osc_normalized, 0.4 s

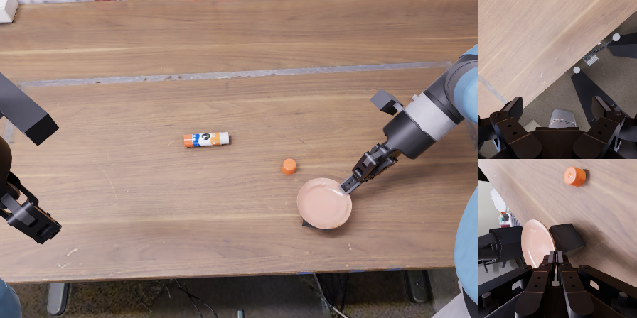R 427 -209 93, -37 64 -67, 34 -58 -74, 3. L 328 251 313, 1 2 -100, -68 -74 -2, 85. Camera 155 5 752, 45 -2 -89, -5 -100 -1

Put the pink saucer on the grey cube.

[0.000, 0.002, -0.036, 0.000, 0.000, 0.000, 1.00, 0.000, 0.000, 0.000, 0.000, 0.000, 0.000, -1.00]
